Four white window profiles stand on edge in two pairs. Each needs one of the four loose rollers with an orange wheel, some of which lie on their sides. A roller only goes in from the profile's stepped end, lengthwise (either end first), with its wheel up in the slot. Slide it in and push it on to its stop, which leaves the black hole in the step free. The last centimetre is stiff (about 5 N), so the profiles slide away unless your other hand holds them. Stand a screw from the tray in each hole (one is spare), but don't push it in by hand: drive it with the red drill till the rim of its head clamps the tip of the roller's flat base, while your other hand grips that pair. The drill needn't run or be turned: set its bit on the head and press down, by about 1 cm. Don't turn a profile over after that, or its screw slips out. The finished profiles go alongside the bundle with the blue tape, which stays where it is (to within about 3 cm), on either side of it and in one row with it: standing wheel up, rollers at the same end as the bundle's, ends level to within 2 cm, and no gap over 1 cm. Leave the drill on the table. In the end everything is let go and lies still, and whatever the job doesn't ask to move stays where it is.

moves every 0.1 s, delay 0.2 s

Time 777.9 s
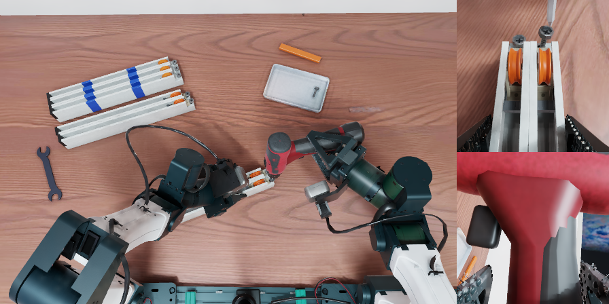C570 R538676317429514569481402500061 L505720306572563528536501407042

R499497500
R499498500
R499498500
R499497500
R499497499
R499497499
R499497499
R499497499
R499497499
R499497499
R499497499
R499497499
R498498500
R498499501
R498501502
R498505502
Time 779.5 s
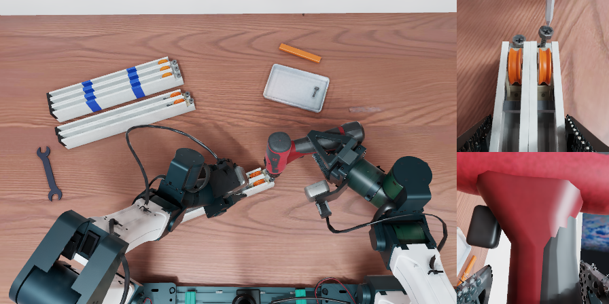C570 R538675318429513569481402499061 L505720306572563528536500407042

R498508502497499500490
R499509502496499500490
R499511502495499500490
R498513502495499500490
